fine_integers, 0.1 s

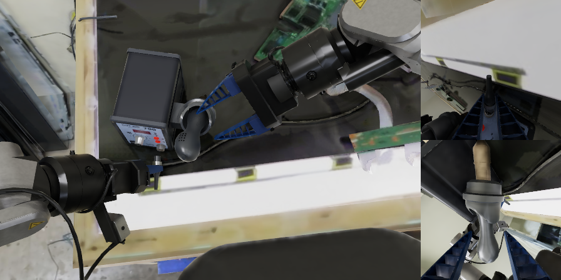R 367 -10 139, -20 85 -48, -68 -48 -55, 51. L 327 108 27, 22 -60 -77, 22 80 -56, 16. Camera 141 18 720, 32 -3 -95, -11 -99 0
36665,-960,13919,-20355,6893,6733,5135,32730,10794,2697,2045,27134,-8900,1639

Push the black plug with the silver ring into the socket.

38608,-2103,16074,-20987,5981,5139,2552,32739,10770,2719,2071,27130,-8885,0
